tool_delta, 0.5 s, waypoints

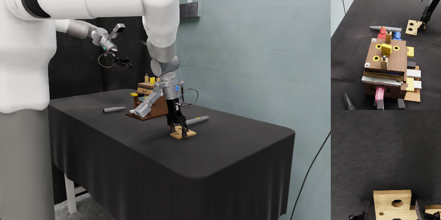R 45 337 960, 18 98 12, -57 0 82, 63. L -186 142 1374, 65 55 -53, -62 -2 -78, 20. Camera 360, 0 26 97, 100 1 0

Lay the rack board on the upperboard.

R501500509500500500460 L500500500500500500501
